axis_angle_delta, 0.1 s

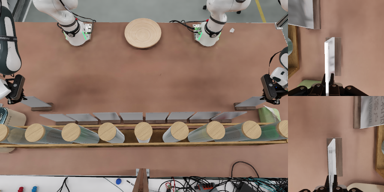R 577 -664 212, 2 1 -100, 100 4 2, 7. L 570 688 215, 2 0 -100, -100 -2 -2, 7. Camera 874 19 1046, -35 0 -94, -1 100 0

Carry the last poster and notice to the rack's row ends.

right position: 4.2 0.6 0.1; rotation: -0.24 0.73 -0.64 2.0; gripper: 0.0
left position: 3.9 -0.1 -0.1; rotation: -0.16 0.82 0.54 1.1; gripper: 0.0
